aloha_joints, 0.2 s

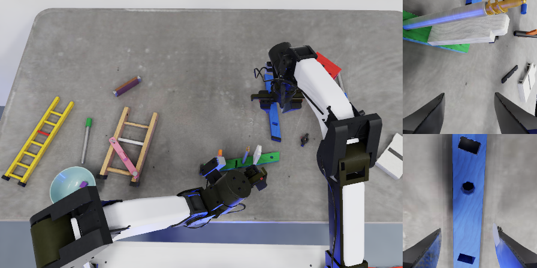R joints 13 137 121 -72 0 11, 459 -199 32, -1 0 -100, 3 -100 0, 44. L joints -66 105 54 17 -12 -85, 235 -124 86, 50 -65 -57, 19 -56 81, 41. Camera 13 15 839, 41 1 -91, 2 -100 0
[-1.153, 1.831, 0.949, 0.289, -0.206, -1.486, 0.47, 0.235, 2.395, 2.108, -1.250, -0.008, 0.195, 0.50]

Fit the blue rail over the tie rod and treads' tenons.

[-1.153, 1.831, 0.949, 0.289, -0.206, -1.486, 0.48, 0.235, 2.395, 2.073, -1.207, -0.006, 0.205, 0.51]
